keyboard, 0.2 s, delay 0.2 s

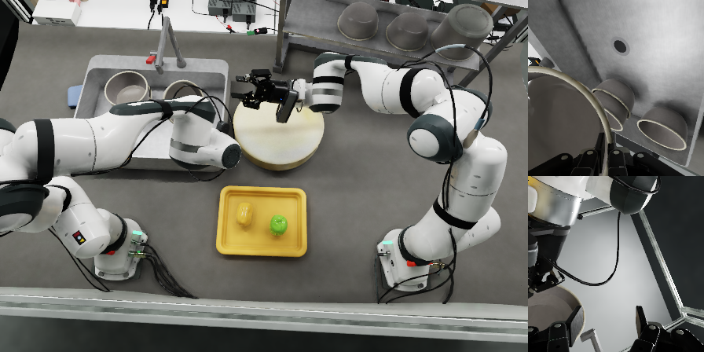R -75 839 612, -93 -35 -13, 28 -89 36, 60. L -277 962 551, -58 56 58, -29 53 -80, 8. Camera 1220, 1 94 35, 100 -1 0

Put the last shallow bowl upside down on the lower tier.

R> x1 L> a2 r14 w4 i4 e2 j7 x8
